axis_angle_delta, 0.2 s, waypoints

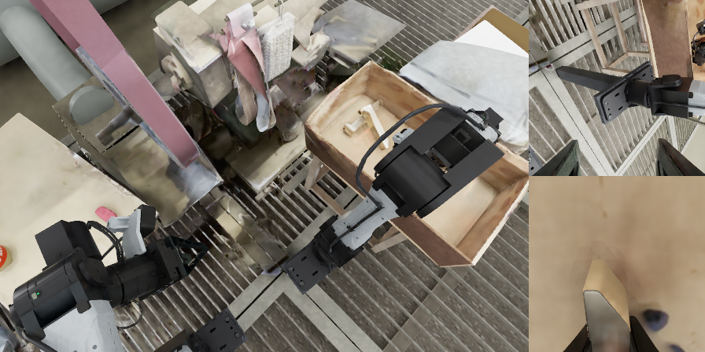R 14 -481 26, 6 -2 -100, 11 -99 2, 19. L 133 55 233, -5 -71 -70, -19 -68 71, 48. Camera -5 -4 821, 29 -20 -94, -60 -80 -1

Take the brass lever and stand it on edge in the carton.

right position: -1.5 0.9 -0.7; rotation: 0.45 0.89 0.06 4.4; gripper: 0.0
left position: -0.1 0.0 0.1; rotation: 0.90 0.35 0.27 0.1; gripper: 4.9
